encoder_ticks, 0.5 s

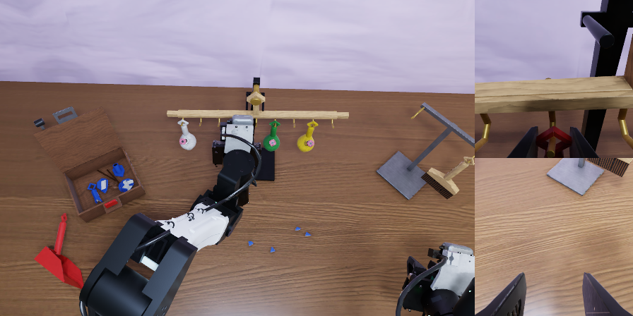R joints -18 24 28 -43 -5 -4, 203 -299 185, 77 -15 -62, -19 -98 0, 38. L joints -31 116 59 48 -28 -3, 505 51 191, 99 -3 -12, -3 -100 0, 24. Camera 66 59 849, 47 -1 -88, 1 -100 2
1842,2325,2371,1563,1993,1999,38,1695,3363,2715,2600,1728,2010,24

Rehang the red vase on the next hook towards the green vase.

1842,2325,2371,1563,1993,1999,38,1695,3363,2715,2600,1729,2010,38
